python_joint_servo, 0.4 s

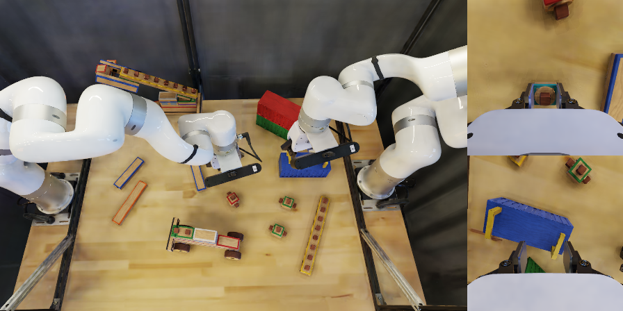R joints 172 34 -185 20 -4 54 -114, 62 -270 156, 0 0 -100, -26 97 0, 47. L joints 1 36 7 78 -7 41 88, 81 -34 18, 1 0 -100, -26 97 0, 31. Camera -350 -63 988, 44 0 -90, -4 -100 -2
right.servo_j([3.007, 0.593, -3.236, 0.352, -0.078, 0.942, -1.995])
right.gripper.move(0.047)
left.servo_j([0.016, 0.632, 0.123, 1.363, -0.128, 0.707, 1.533])
left.gripper.move(0.031)

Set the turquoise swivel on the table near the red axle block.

right.gripper.move(0.048)
left.servo_j([0.017, 0.632, 0.122, 1.363, -0.128, 0.707, 1.533])
left.gripper.move(0.049)
